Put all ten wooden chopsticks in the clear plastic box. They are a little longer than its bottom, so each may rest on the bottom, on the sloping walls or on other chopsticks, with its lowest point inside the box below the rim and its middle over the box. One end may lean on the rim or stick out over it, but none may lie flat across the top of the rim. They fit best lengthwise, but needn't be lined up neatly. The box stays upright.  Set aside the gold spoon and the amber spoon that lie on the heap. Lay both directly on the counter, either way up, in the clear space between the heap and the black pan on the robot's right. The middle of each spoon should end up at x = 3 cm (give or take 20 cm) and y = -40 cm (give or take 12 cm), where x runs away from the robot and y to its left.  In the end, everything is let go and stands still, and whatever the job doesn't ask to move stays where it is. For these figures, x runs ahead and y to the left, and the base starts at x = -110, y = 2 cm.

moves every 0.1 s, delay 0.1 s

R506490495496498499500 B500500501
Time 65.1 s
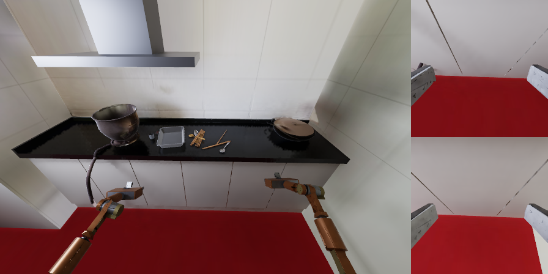C534 R611691402500569573600497502084e620652267 L390697388501565576600497502084e387655248 E500534

R516480491493496498500 L498500500
R525466487489493497500 L497500500
R532457482485492496500
R535450481485491496500
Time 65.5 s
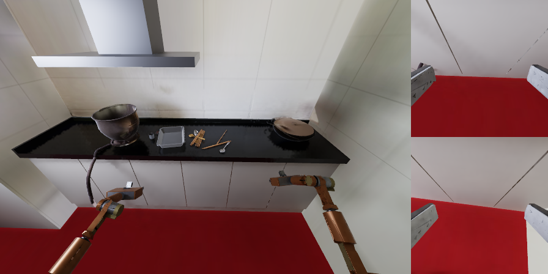C534 R619680396497581559599494514084e629648274 L390697388501565576600497502084e387655248 E500534

R536448480484490496500
R536448479483490496500
R535447480483490496500
R537447480483490495500
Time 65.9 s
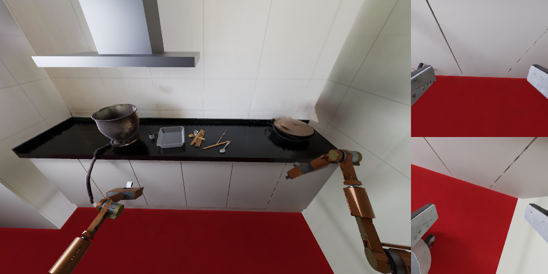C534 R633658386495594534594493532084e645636290 L390697388501565576600497502084e387655248 E500534

R536447480483490495500
R534449480484490496500
R532450481485490496500
R526460485488493497500
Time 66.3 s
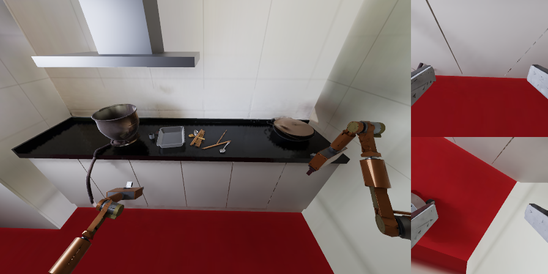C534 R648638376499600507587498549084e656620305 L390697388501565576600497502084e387655248 E500534

R520470490492495498500
R511484496496498499500
R504495499
R501498501
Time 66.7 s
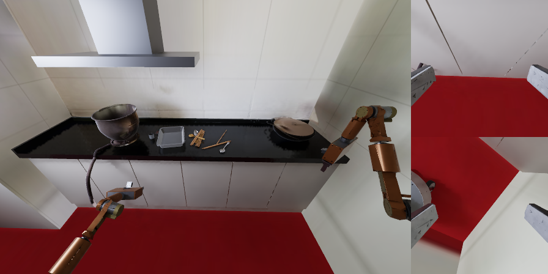C534 R652630374501600499585500553084e660612312 L390697388501565576600497502084e387655248 E500534

R501498501
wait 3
B505502506
B510503511
B514505515
B517506518
B518507519
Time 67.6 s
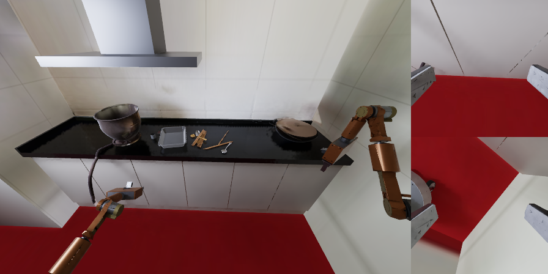C534 R650630381501600499584500554084e659611319 L388696394500565576600497503084e386654254 E500534

B518507519
B518507519
B518507519
B518507519
